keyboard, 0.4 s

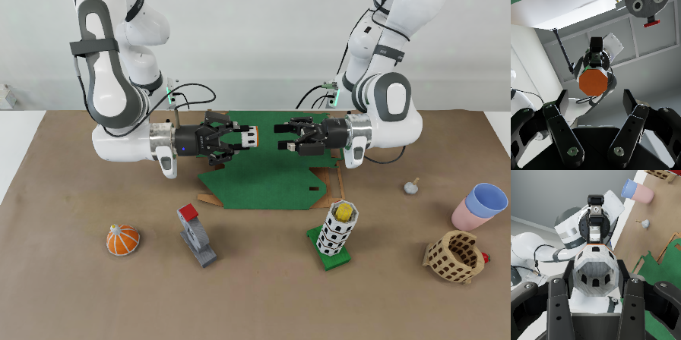R -12 628 544, 100 1 9, 2 95 -32, 47. L 66 628 548, -100 2 -8, 7 -31 -95, 75. Camera 878, 2 81 58, 100 -2 0

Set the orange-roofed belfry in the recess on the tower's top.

R> x41 L> a1
